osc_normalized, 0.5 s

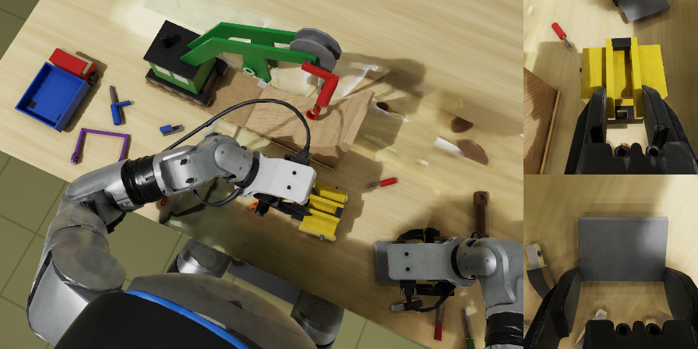R 211 -218 16, -16 34 -93, 90 43 0, 68. L 223 -32 70, 8 -81 -57, -99 -11 1, 28. Camera 107 -5 712, 19 9 -98, 43 -90 0

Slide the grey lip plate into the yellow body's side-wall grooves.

[0.048, 0.054, 0.248, -0.028, -0.090, -0.360, -0.37, -0.003, -0.012, 0.062, -0.001, -0.006, -0.003, 0.59]
